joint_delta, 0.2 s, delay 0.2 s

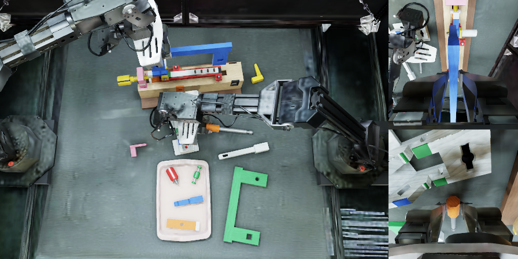R joints -10 43 -18 -2 93 -3, 78 -70 19, -4 -50 -87, 99 -10 2, 19. L joints 29 12 -13 -6 77 -158, 204 40 243, 3 -26 -97, 99 11 0, 12. Camera -180 -17 993, 25 -1 -97, 1 -100 1

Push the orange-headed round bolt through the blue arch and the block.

R509468500491526477481 L500500500500500500488
